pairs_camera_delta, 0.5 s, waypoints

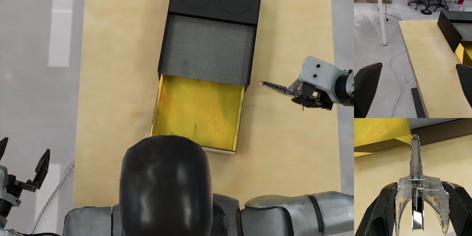R 256 -60 912, -53 -3 85, 38 -91 20, 44. L -290 59 845, 29 -85 44, 96 26 -13, 82. Camera 1027, 0 -20 -98

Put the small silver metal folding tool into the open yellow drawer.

R: position x=-182 y=+26 z=+21 rotation rx=+0.1 ry=-0.2 rz=+0.3 grip=-44
